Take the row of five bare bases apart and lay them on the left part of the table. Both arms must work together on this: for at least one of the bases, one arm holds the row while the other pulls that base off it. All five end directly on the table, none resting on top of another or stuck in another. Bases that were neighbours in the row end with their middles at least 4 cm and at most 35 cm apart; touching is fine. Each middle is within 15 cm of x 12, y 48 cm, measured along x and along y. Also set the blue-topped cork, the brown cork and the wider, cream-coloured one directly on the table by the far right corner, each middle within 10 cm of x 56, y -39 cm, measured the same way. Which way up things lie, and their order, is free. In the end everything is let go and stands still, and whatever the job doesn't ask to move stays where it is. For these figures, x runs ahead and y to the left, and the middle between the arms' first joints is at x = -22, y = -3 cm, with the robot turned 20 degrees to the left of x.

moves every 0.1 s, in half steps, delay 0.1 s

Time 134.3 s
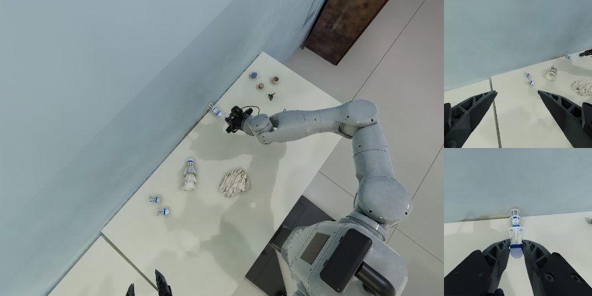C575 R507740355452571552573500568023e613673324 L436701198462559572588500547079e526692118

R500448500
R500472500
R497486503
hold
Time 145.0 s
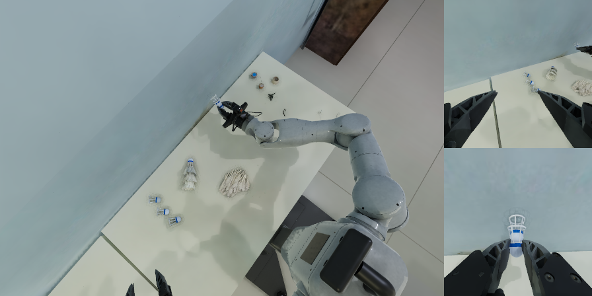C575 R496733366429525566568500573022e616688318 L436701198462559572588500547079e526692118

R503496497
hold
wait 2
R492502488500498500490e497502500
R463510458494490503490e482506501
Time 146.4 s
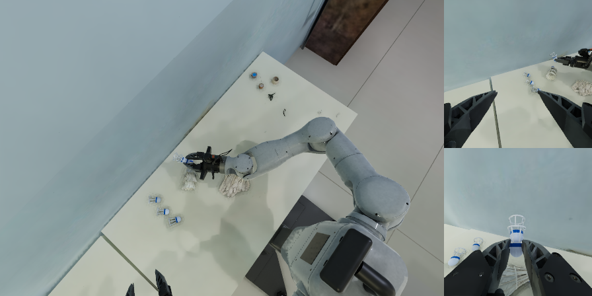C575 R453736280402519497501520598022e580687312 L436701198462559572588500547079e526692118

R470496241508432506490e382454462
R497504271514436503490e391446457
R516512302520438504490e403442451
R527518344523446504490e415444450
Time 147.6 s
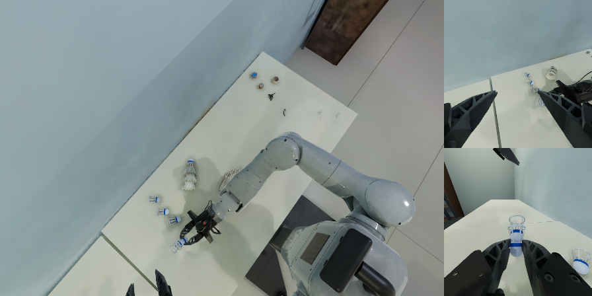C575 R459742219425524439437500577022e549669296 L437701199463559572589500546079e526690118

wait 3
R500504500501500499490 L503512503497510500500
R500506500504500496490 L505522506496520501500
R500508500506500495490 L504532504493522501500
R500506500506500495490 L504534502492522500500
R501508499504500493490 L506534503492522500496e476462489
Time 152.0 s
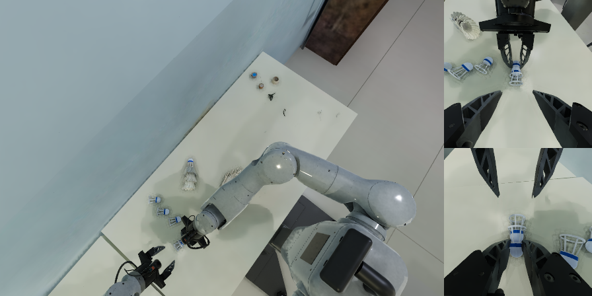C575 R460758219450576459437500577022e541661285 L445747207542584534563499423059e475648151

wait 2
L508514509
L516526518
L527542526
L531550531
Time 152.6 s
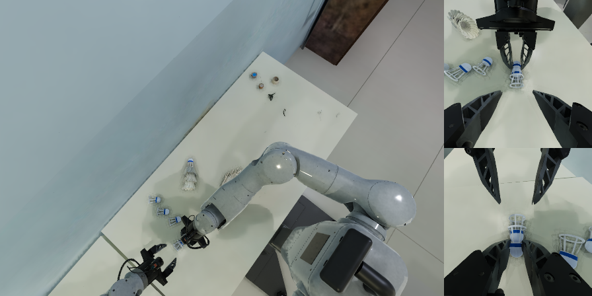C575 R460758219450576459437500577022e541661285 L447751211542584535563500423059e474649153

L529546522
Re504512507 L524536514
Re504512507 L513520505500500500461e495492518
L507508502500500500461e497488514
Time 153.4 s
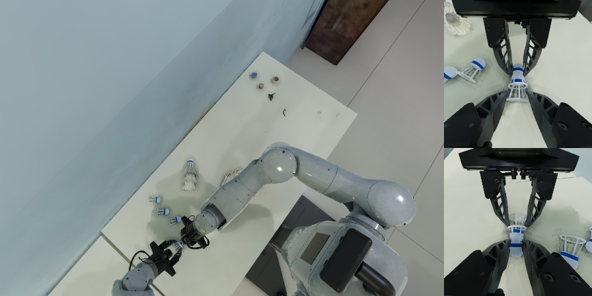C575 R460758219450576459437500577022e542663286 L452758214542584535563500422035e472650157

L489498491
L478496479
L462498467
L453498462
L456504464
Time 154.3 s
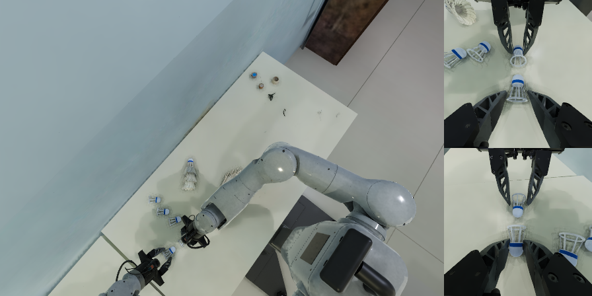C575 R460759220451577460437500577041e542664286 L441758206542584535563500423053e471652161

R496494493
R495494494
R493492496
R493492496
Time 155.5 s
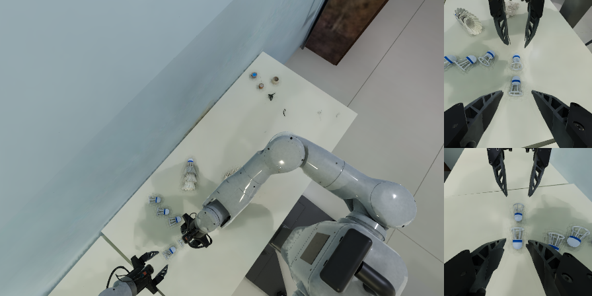C575 R464744222451577459437500577043e545654293 L438742203542584533563499422055e473646156

R500472500 L496480498
R496484498 L499492501
R497492497
R496492496
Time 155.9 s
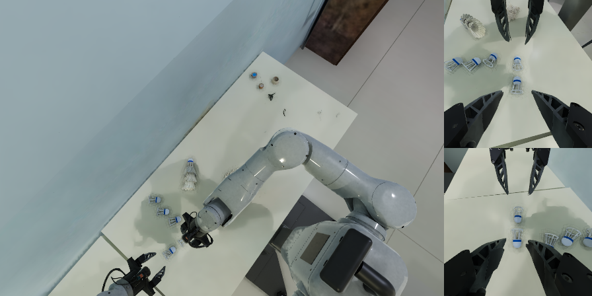C575 R464742223451577459437500577043e546652294 L438741203542584534563500422055e474645155

R496492496
R496492496
R496492496
R496492496
R496492496
R497494494
R499498496
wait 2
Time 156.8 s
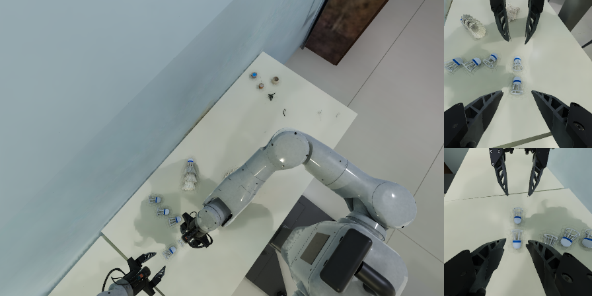C575 R463741223451577459437500577043e546652294 L438741203542584534563500422055e474645155

hold
hold
hold
hold
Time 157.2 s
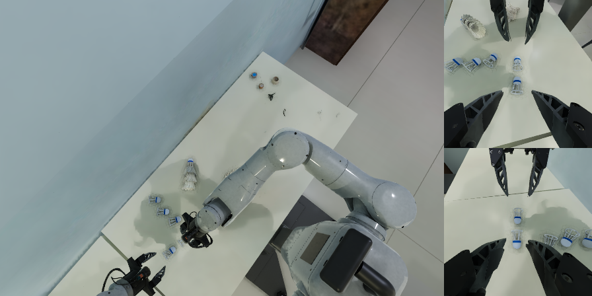C575 R463741223451577459437500577043e546652294 L438741203542584534563500422055e474645155

hold
hold
hold
hold
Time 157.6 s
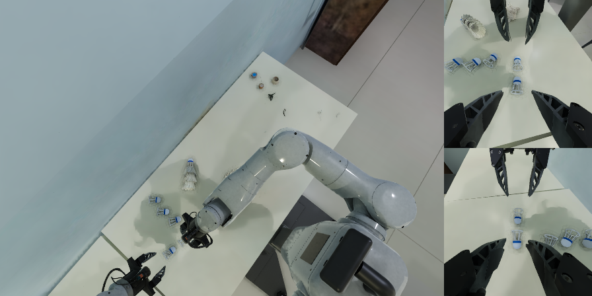C575 R463741222451577459437500577043e546652294 L438741203542584534563500422055e474645155

hold
hold
hold
hold
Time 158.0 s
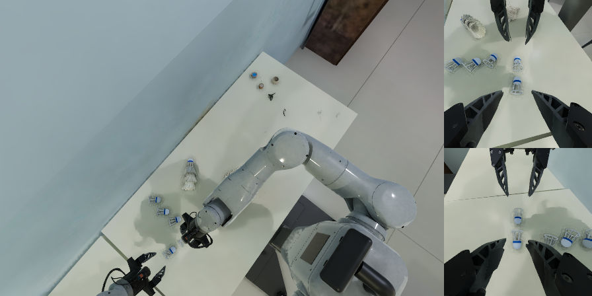C575 R463741222451577459437500577043e546652294 L438741203542584534563500422055e474645155

done
